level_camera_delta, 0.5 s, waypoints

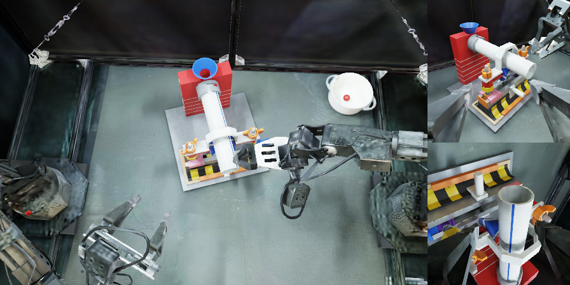R 74 762 250, -61 79 7, -78 -58 -24, 58. L -122 698 129, 50 7 86, 87 -4 -50, 59. Camera 943, 0 93 36, 100 0 0

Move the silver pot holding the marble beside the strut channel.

R562492560499506484491 L500500500500500500501
